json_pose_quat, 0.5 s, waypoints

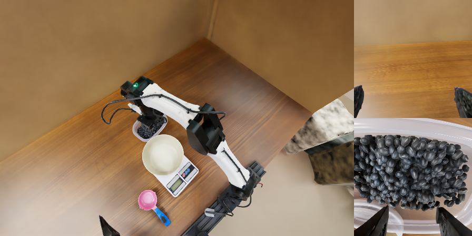R 436 -142 87, -7 -3 -100, 28 -96 0, 46. L 244 240 167, 99 -7 -11, -8 -100 -5, 96. Camera 144 -32 766, 33 -28 -90, -64 -77 0
{"right": {"position": [0.436, -0.142, 0.087], "rotation": [0.007, 0.989, 0.141, -0.039], "gripper": 0.046}, "left": {"position": [0.244, 0.240, 0.167], "rotation": [0.007, 0.745, -0.045, 0.665], "gripper": 0.096}}

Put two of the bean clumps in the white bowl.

{"right": {"position": [0.432, -0.150, 0.072], "rotation": [0.016, 0.985, 0.160, -0.057]}}
